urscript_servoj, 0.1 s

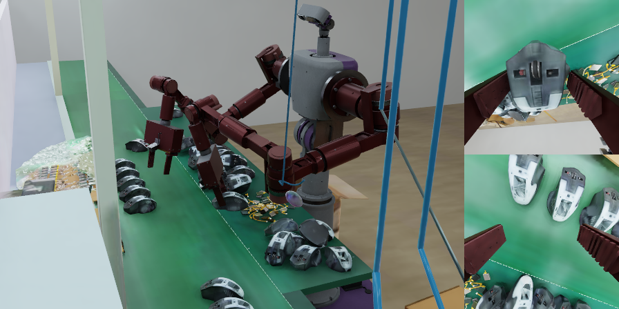R joints 151 -94 -106 -75 17 121 -1, 572 -131 119, 21 10 -97, 41 -91 0, 87. L joints 11 82 -13 -80 -92 113 -50, 426 159 102, -30 14 -95, -42 -91 0, 66. Camera 947 1676 836, -32 -88 -34, -94 34 0
servoj([2.6409, -1.6331, -1.8431, -1.3020, 0.3022, 2.1043, -0.0223]) # right
rq_move(14) # right
servoj([0.1932, 1.4350, -0.2304, -1.4018, -1.5984, 1.9670, -0.8653]) # left
rq_move(71) # left

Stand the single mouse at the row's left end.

servoj([2.6382, -1.6952, -1.8798, -1.3237, 0.3176, 2.0939, -0.0401]) # right
rq_move(12) # right
servoj([0.1861, 1.4413, -0.2604, -1.2763, -1.6184, 1.9145, -1.0788]) # left
rq_move(83) # left
